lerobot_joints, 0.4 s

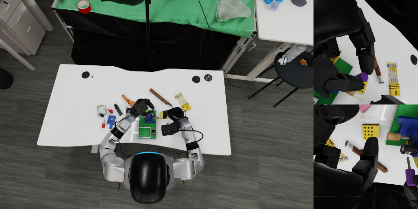R joints -6 -29 10 -14 -43 -2 34, 268 -98 102, -9 26 -96, 82 57 7, 41, tips 3 60 135, 0 110 130, -42 45 65. L joints -33 27 -35 -3 -19 43 5, 321 -9 151, -17 -81 -57, -99 15 7, 13, tips 16 -75 124, 14 -93 129, -36 -43 61. Camera -3 -33 1091, 36 0 -93, -2 -100 0
{"right_j1.pos": -6.1, "right_j2.pos": -29.0, "right_j3.pos": 9.8, "right_j4.pos": -14.1, "right_j5.pos": -42.9, "right_j6.pos": -2.2, "right_j7.pos": 34.5, "right_grip.pos": 41, "right_thumb_x.pos": 2.5, "right_thumb_y.pos": 60.5, "right_thumb_z.pos": 134.6, "right_index_x.pos": 0.3, "right_index_y.pos": 110.3, "right_index_z.pos": 129.7, "right_middle_x.pos": -42.4, "right_middle_y.pos": 45.3, "right_middle_z.pos": 64.6, "left_j1.pos": -32.9, "left_j2.pos": 26.5, "left_j3.pos": -35.0, "left_j4.pos": -3.3, "left_j5.pos": -18.7, "left_j6.pos": 42.6, "left_j7.pos": 4.5, "left_grip.pos": 13, "left_thumb_x.pos": 15.7, "left_thumb_y.pos": -74.7, "left_thumb_z.pos": 124.1, "left_index_x.pos": 14.3, "left_index_y.pos": -93.1, "left_index_z.pos": 128.8, "left_middle_x.pos": -36.3, "left_middle_y.pos": -42.7, "left_middle_z.pos": 60.5}

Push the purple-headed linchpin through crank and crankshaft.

{"right_j1.pos": -6.1, "right_j2.pos": -29.0, "right_j3.pos": 9.8, "right_j4.pos": -14.1, "right_j5.pos": -42.9, "right_j6.pos": -2.2, "right_j7.pos": 34.5, "right_grip.pos": 47, "right_thumb_x.pos": 2.7, "right_thumb_y.pos": 61.3, "right_thumb_z.pos": 134.5, "right_index_x.pos": 0.3, "right_index_y.pos": 110.2, "right_index_z.pos": 129.7, "right_middle_x.pos": -42.4, "right_middle_y.pos": 45.3, "right_middle_z.pos": 64.5, "left_j1.pos": -31.1, "left_j2.pos": 26.0, "left_j3.pos": -36.2, "left_j4.pos": -1.2, "left_j5.pos": -17.6, "left_j6.pos": 39.3, "left_j7.pos": 4.8, "left_grip.pos": 0, "left_thumb_x.pos": 15.7, "left_thumb_y.pos": -74.8, "left_thumb_z.pos": 124.1, "left_index_x.pos": 14.2, "left_index_y.pos": -93.3, "left_index_z.pos": 128.8, "left_middle_x.pos": -36.3, "left_middle_y.pos": -42.7, "left_middle_z.pos": 60.5}
